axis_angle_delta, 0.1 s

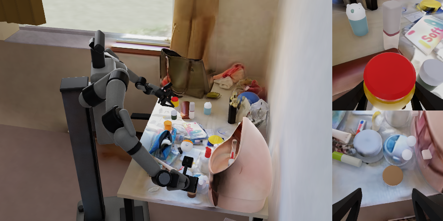R 340 -415 121, 33 62 -71, 89 -46 1, 64. L 397 313 60, 74 -54 -41, -59 -81 0, 50. Camera 97 -1530 1287, 11 82 -56, 99 -13 0

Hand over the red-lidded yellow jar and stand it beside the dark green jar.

right position: -0.2 -0.3 -0.4; rotation: 0.77 0.62 0.16 0.7; gripper: 6.5
left position: 0.1 0.0 -0.6; rotation: -0.81 -0.48 -0.35 0.4; gripper: 3.9
